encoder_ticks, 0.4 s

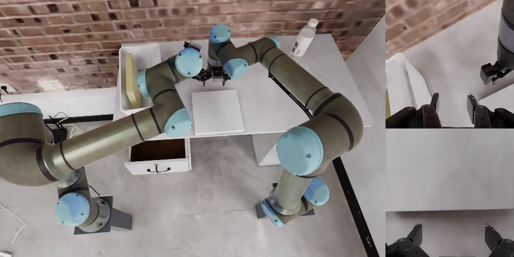R joints 112 -74 84 -103 -92 24, 523 -133 47, 5 0 -100, 3 100 0, 88. L joints 19 -81 78 -98 -54 -218, 473 9 210, 61 5 -79, -36 -87 -33, 43. Camera -146 10 914, 45 -3 -89, -7 -100 -1
3317,1202,3002,881,1004,2320,88,2268,1123,2934,933,1434,-435,43

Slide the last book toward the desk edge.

3317,1202,3002,881,1004,2320,88,2114,1063,3138,671,1489,-146,43
